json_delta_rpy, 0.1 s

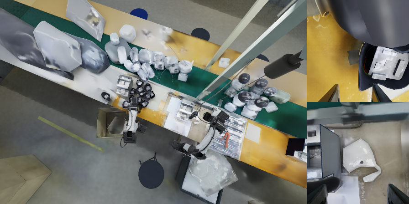R 333 -295 287, 46 13 -88, 2 -99 -13, 60. L 190 297 72, 34 -11 -94, 93 -15 35, 33. Camera -29 76 1343, 25 10 -96, 42 -91 2

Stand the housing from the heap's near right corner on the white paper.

{"right": {"position": {"x": 0.4, "y": 0.3, "z": 1.7}, "rotation": {"roll": 0.2, "pitch": -0.2, "yaw": 0.0}}, "left": {"position": {"x": 2.7, "y": 0.2, "z": -5.2}, "rotation": {"roll": 0.1, "pitch": -0.3, "yaw": 0.0}, "grip": 0.32}}
